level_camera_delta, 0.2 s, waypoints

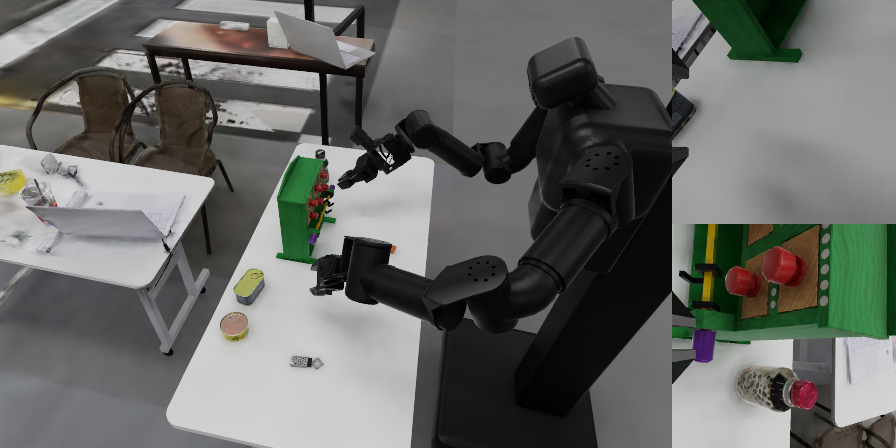R 27 878 1119, -74 67 8, 14 3 99, 16. L -50 913 749, -41 78 47, -2 51 -86, 48. Camera 1042, 0 69 73, 100 0 0

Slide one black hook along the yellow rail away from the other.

R504507489501503508499 L490510465488502501501
